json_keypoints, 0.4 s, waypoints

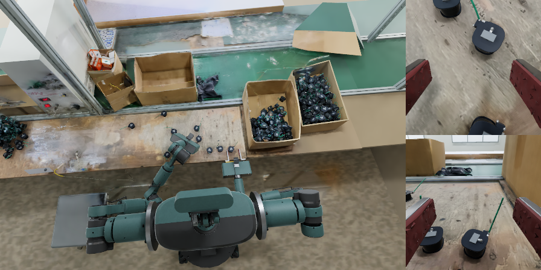R 353 -194 94, 100 0 -10, 0 -100 -1, 58. L 456 40 66, 43 -30 -85, -61 -79 -3, 59. Camera -18 -1 1257, 39 -2 -92, -9 -100 -1
{"right": {"points": [233.7, -193.2, 106.0, 353.3, -154.5, 94.6, 353.0, -232.7, 94.0]}, "left": {"points": [403.8, 76.4, 168.3, 431.8, 8.8, 65.3, 480.1, 71.1, 67.7]}}

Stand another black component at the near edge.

{"right": {"points": [235.6, -193.3, 105.5, 355.4, -155.7, 93.9, 354.7, -232.9, 93.3]}, "left": {"points": [488.8, 50.4, 147.5, 519.9, -16.8, 45.5, 563.7, 47.0, 46.1]}}
